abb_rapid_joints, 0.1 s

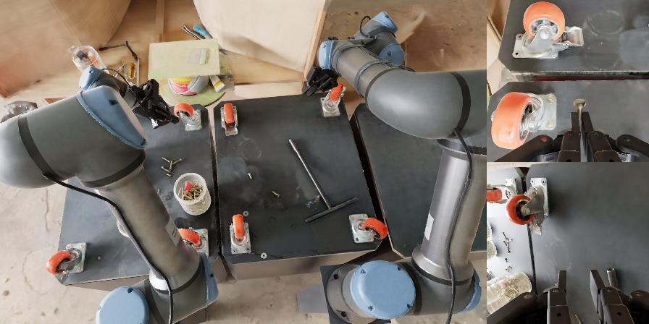R joints -92 -131 -82 -71 132 -12, 654 -263 186, -16 67 -72, 0 -73 -68, 24. L joints -69 -124 -100 -62 55 115, 621 212 133, 0 -62 -79, -100 0 0, 5. Camera -16 11 1074, 43 -3 -90, -10 -100 -2
T_ROB_R: MoveAbsJ [-92.1,-130.5,-82.1,-71.4,131.8,-12.0], vmax, fine, tool0;
T_ROB_R: g_MoveTo 24.4;
T_ROB_L: MoveAbsJ [-69.2,-124.2,-100.4,-61.5,54.6,115.0], vmax, fine, tool0;
T_ROB_L: g_MoveTo 4.6;

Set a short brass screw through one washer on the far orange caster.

T_ROB_R: MoveAbsJ [-82.5,-133.0,-82.1,-60.2,132.2,0.7], vmax, fine, tool0;
T_ROB_R: g_MoveTo 24.7;
T_ROB_L: g_MoveTo 0.0;
